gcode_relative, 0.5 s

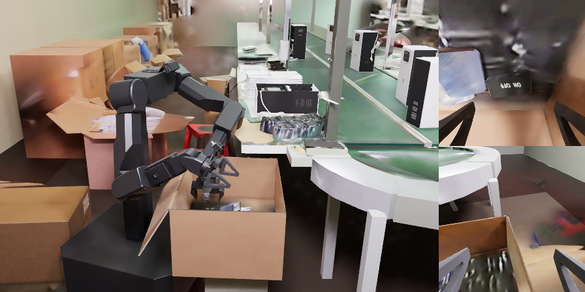R 488 -346 25, 94 2 -34, 2 -100 1, 99. L 293 -80 -214, -9 27 -96, -96 -29 1, 96. Camera 902 -1604 631, -32 88 -34, 94 34 0

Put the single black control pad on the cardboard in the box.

T2 G91 G1 X-1.1 Y0.9 Z40.0 A-0.2 B0.0 C-0.6 S88.8
